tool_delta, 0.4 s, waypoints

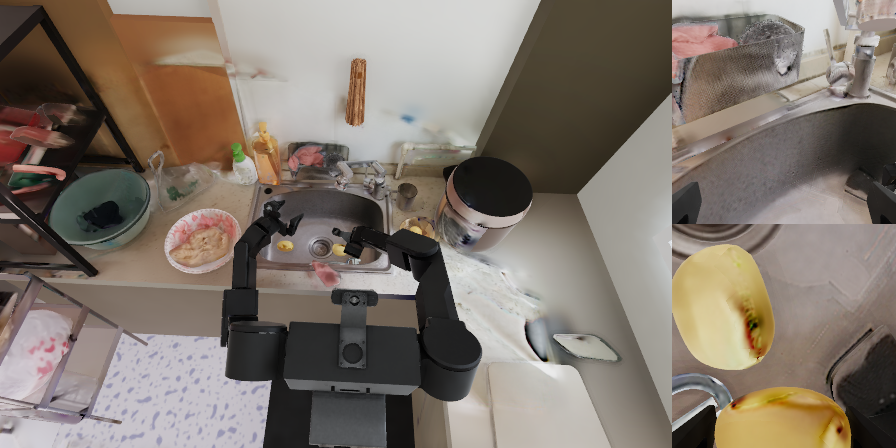R 93 1290 740, -8 94 32, 39 -27 88, 66. L -143 1049 748, 62 15 77, 78 1 -63, 87. Camera 1170, 1 84 55, 100 -1 0

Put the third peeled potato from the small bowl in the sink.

R483508529497497503460 L502499500500500500501
